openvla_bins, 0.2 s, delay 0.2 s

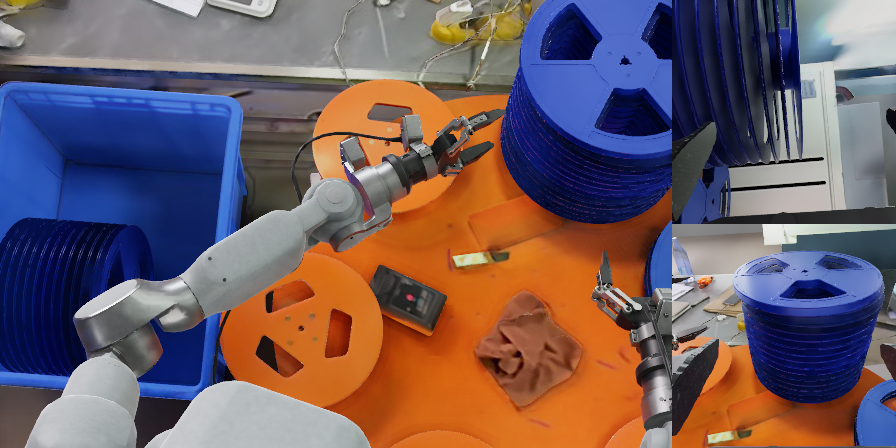R 412 40 1251, 4 -78 62, 100 6 1, 100. L 254 -149 1436, 89 -41 18, 0 -38 -92, 100. Camera 1567, 0 -39 -92

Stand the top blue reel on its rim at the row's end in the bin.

128 128 128 128 128 128 255 140 119 132 128 128 128 151
